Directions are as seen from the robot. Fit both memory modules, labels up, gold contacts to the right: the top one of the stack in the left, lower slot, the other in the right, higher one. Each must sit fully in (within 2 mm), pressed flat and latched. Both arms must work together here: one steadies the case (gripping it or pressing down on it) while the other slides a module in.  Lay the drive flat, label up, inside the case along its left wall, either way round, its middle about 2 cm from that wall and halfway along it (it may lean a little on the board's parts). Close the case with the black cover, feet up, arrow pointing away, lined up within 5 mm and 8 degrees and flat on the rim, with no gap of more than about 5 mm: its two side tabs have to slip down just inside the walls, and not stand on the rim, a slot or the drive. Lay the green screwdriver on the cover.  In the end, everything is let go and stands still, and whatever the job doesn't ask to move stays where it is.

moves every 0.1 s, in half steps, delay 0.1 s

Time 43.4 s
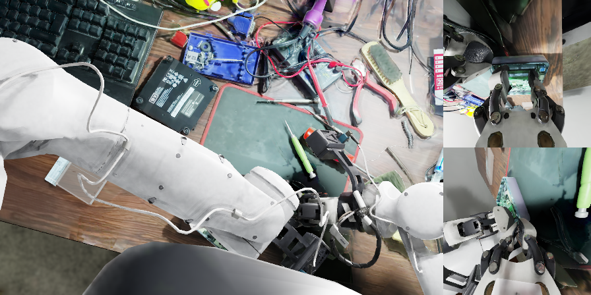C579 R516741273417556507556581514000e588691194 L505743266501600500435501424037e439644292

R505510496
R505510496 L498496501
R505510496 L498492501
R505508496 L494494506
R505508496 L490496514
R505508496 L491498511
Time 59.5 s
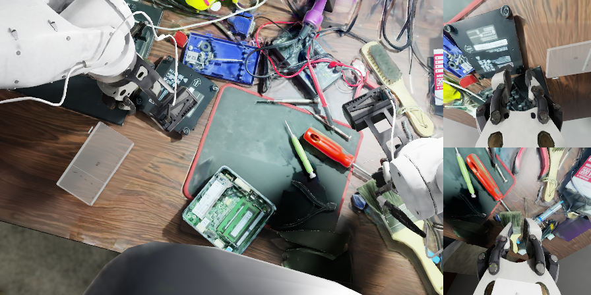C579 R563729289506598521589485543021e605665213 L461744320513599489432500426025e402633291

L499512498e521484508
L497502503
L499500504
hold
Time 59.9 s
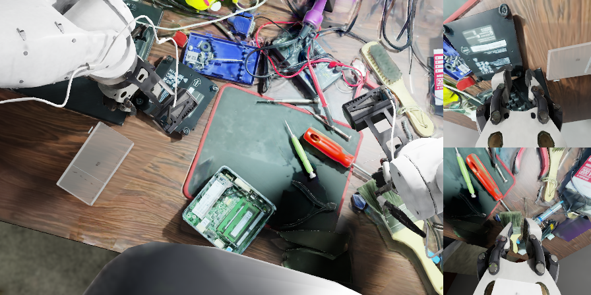C579 R563729289506598521589485543021e605665213 L461746319512599488432500426025e404632292

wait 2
L501500502
L501500502499500498475
L501500502499500498475e507490502
L498500501500500500487e507490502
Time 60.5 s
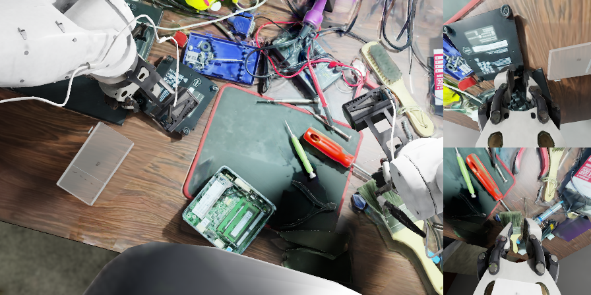C579 R563729289506598521589485543021e605665213 L461746320513598488432500427012e405632292

L498500501501500502491
L500500500500500500491
L499500498499500498491
hold
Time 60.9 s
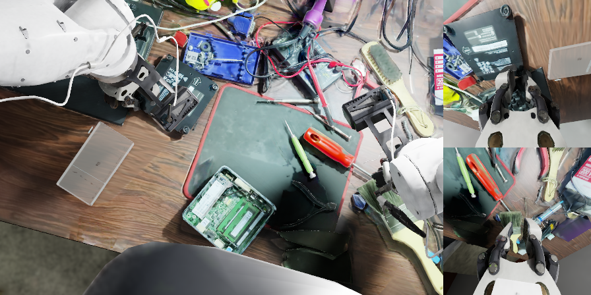C579 R563729289506598521589485543021e605665213 L461746320513599489432500427010e405631292

hold
hold
hold
hold
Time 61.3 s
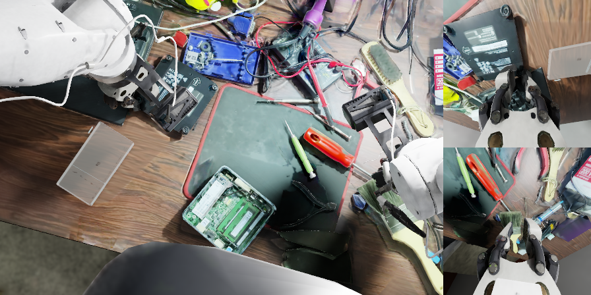C579 R563729289506598521589485543021e605665213 L461746320513598488432501426010e405631292

L500494500
L500488500
L501480502
L501474504e509468502
L501482504e513472502
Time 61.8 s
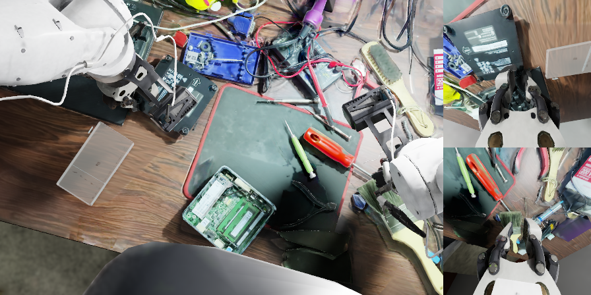C579 R563729289506598521589485543021e605665213 L461744319514598488432500426010e405629292

L502492506
hold
hold
hold
